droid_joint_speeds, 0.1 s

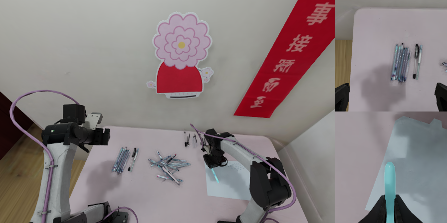R joints 21 106 73 -65 -1 1, 277 -202 74, -13 -3 -99, 34 -94 -2, 7. L joints 14 74 90 -78 5 10, 276 361 312, 48 3 -88, 4 -100 -1, 90. Camera -45 42 896, 65 3 -76, 7 -100 3

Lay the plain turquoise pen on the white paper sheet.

[-0.35, -0.09, -0.12, 0.00, 0.01, -0.08, 0.99, 0.00, 0.00, 0.00, 0.00, 0.00, 0.00, 0.00]
